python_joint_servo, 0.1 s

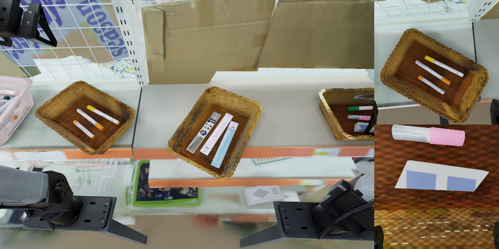R joints -49 100 65 -48 -7 -52, 230 -546 56, 17 -1 -99, 5 -100 2, 98. L joints 12 78 99 -85 6 12, 276 350 310, 44 -2 -90, -3 -100 1, 98. Camera -88 1 533, 57 4 -82, 3 -100 -2
right.servo_j([-0.860, 1.750, 1.133, -0.837, -0.121, -0.911])
right.gripper.move(0.098)
left.servo_j([0.215, 1.363, 1.719, -1.482, 0.110, 0.217])
left.gripper.move(0.098)

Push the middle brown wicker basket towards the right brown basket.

right.servo_j([-0.859, 1.708, 1.083, -0.836, -0.151, -0.898])
